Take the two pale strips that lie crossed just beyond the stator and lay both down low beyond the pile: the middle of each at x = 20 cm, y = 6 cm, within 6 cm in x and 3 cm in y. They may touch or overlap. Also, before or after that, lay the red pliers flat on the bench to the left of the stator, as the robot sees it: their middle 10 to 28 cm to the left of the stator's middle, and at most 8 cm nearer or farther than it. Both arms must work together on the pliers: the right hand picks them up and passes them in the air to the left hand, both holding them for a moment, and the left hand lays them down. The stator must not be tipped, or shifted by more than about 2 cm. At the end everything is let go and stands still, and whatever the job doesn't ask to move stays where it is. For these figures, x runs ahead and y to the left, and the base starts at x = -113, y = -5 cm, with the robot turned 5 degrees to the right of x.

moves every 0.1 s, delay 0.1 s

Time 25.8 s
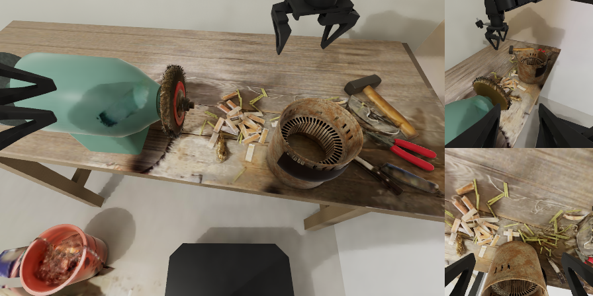C560 R544568355501600506599498516099e598499305 L455540291588530536536504407045e375557216

R499513500497507501465
R496530497493513502480
R494546495489519501500
R491555491486519502500e480535515
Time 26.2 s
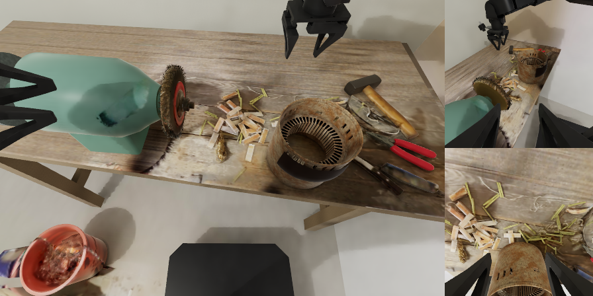C560 R545575354501600501600499501062e596503306 L455540291588530536536504407045e375557216

R491555491486518503500e482538512
R497554487485513502500
R496557480483509503500
R498545475486505502500
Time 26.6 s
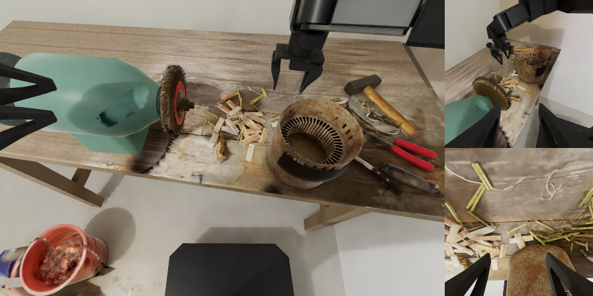C560 R542596348497598480598499480063e591517311 L455540291588530536536504407045e375557216

R498531473490502502500
R499517478493500502500e507520496
R499510484496500502500e508515496
R499507491
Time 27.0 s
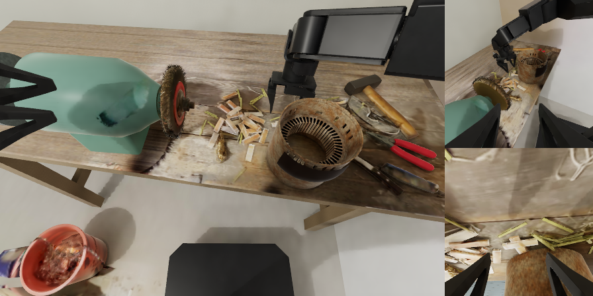C560 R542607340494595469597499478063e590526311 L455540291588530536536504407045e375557216

R499503493
R498501497
R498501497
R498501497
R498501497
R499501497
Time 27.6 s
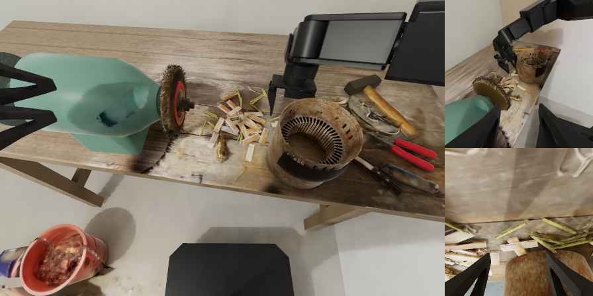C560 R542608339493595468597499477063e591528310 L455540291588530536536504407045e375557216

R500501497
hold
hold
hold
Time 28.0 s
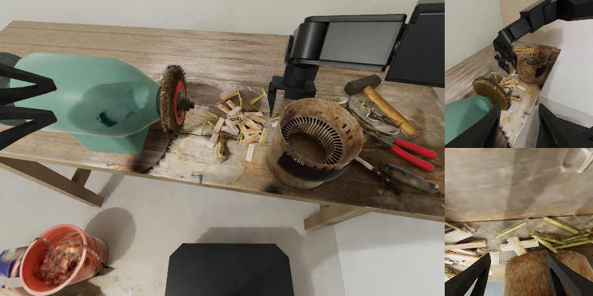C560 R542609339493594467597500477063e592528310 L455540291588530536536504407045e375557216

hold
R499502496496499501500
R499504492493498501500
R501508495494499500500
R503511498495500499500
R501513499497500499500
